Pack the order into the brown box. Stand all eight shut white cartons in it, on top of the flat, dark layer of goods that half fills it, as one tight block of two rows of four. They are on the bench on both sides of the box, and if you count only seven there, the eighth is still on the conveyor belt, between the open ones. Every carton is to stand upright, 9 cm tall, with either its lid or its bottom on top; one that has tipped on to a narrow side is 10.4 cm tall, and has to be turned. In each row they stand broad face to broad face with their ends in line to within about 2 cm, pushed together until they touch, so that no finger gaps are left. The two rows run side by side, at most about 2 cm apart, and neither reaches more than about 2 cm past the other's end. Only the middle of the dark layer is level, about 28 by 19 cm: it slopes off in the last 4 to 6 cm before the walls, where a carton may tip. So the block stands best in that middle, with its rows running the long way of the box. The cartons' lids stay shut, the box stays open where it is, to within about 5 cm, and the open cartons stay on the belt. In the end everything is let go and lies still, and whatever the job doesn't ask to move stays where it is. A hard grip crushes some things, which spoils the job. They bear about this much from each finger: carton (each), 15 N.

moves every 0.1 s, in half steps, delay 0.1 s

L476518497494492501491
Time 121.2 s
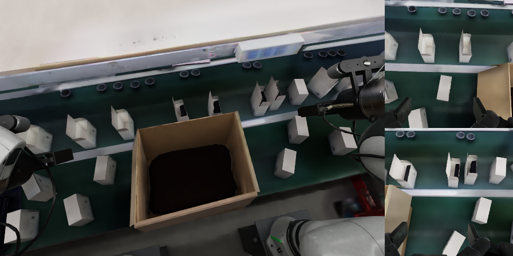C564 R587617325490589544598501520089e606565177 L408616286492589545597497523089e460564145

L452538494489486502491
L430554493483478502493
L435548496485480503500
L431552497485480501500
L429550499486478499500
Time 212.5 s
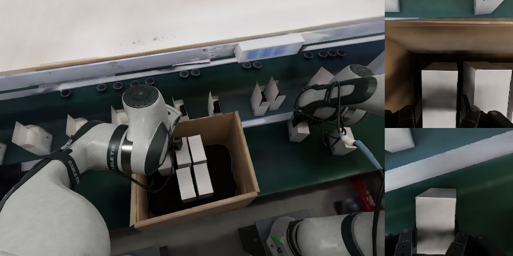C564 R622689350499600501599501490050e598543266 L472659303499600500598501522063e455539197

R418356445497500497500 L435364443500500498512
R434398447 L448408446
R460438456 L473448455
R489472467 L498480465499504494500
R501490476495504497500 L509498469497506493500
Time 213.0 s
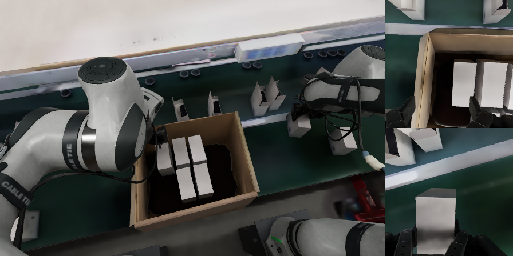C564 R610670346498600502600502492050e595538247 L462639300497600501597502525080e457541183

R504494482495504497500 L510504472495506493500
R505492487495504495500 L508502475497504493500
R504490491497504497500 L503498484
R503490495 L502496490
R500492498 L501496496
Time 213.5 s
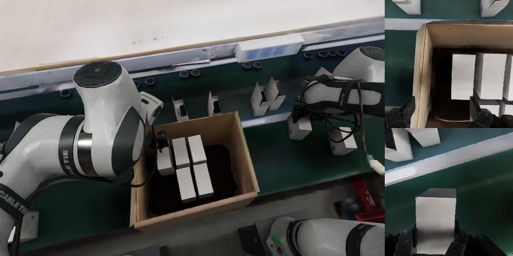C564 R611669343500600500600500490050e595538245 L463639296500600500597500522080e457542181

R500494500
hold
hold
hold
hold
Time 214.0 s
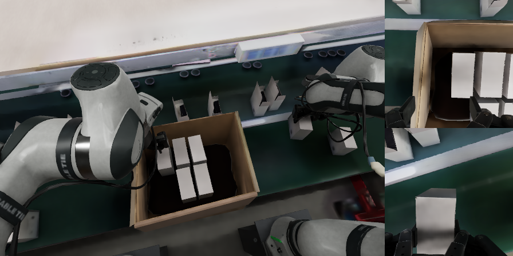C564 R611668343500600500599500490050e595537244 L463639296500600500597500522080e457542179

hold
R481482492500498500500 L471502492
R463464482500496500500 L445502482
R444446473500494498500 L418502472500498502500
R452450475 L428500474
R449448470502494498500 L421502470501498506500
R447448464502494500500 L413506469503498507500
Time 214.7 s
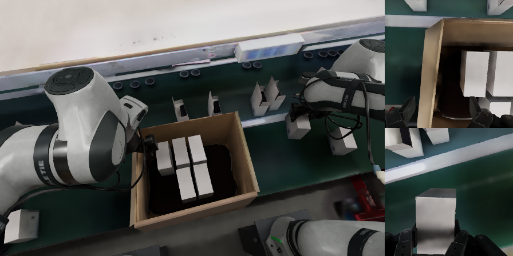C564 R604662341500600499600500492050e594537237 L455640293503600499597497524080e457543177

R439446460502494500500 L401510466503498507500
R450458466 L418508472503500507500
R446458466502496500500 L416510471502500509500
R442456465502496500500 L412512472502500509500
R434450463502494500500 L402516470502500509500
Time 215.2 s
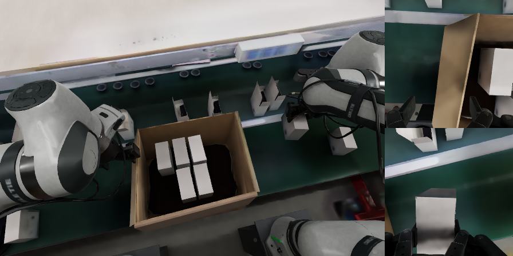C564 R594652335501600499600499496050e593538225 L441642287503600499597497525080e457545173

R445462471 L417512478502500509500
R439460470 L414516479502500509500
R435460467501496504500 L410518480504500509500
R426454465501496504500 L400522478504498509500
R438464474 L418516484504498509500
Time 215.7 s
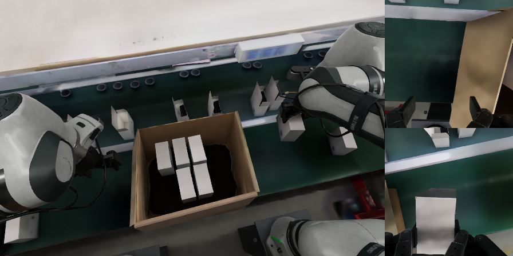C564 R585644330502600499600498500050e593539217 L429645282504600498597497526080e458545172

R436462476501496504500 L416518483504500509500
R431458477 L410518480504500509500
R422454475501496504500 L398522478504500509500
R434462481 L416518482504500509500
R430460483502496502500 L416520482502500509500
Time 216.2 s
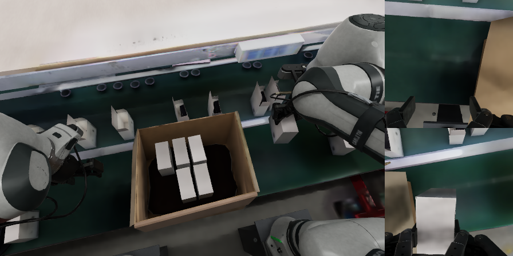C564 R575637325501600500600499503050e594542210 L415648278503600499596497527080e458545173

R426460484499494504500 L412522481502500509500
R414456483499494504500 L401526476500500508500
R429464488 L416522482501500506500
R424466490499496504500 L412524481499500506500
R420468491497496503500 L408524480498500508500
